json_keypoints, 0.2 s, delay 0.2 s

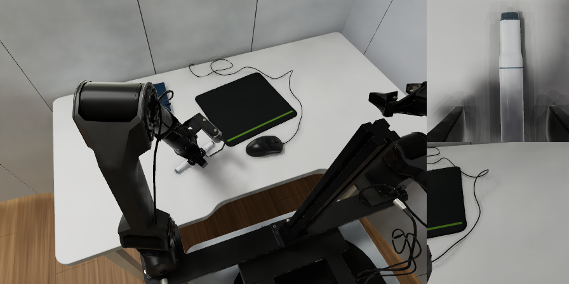R 110 -312 246, 86 0 -52, -2 -100 -4, 100. L 243 154 21, 14 -30 -94, -92 -40 -1, 56. Camera -196 231 714, 54 -17 -82, -32 -95 -1
{"right": {"points": [7.3, -312.4, 307.5, 111.3, -252.1, 248.0, 108.9, -371.8, 243.1]}, "left": {"points": [225.7, 189.9, 133.7, 207.9, 138.5, 20.2, 277.5, 168.5, 21.0]}}

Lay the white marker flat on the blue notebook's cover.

{"left": {"points": [223.8, 191.8, 131.9, 204.6, 139.9, 19.0, 273.2, 170.2, 18.3]}}
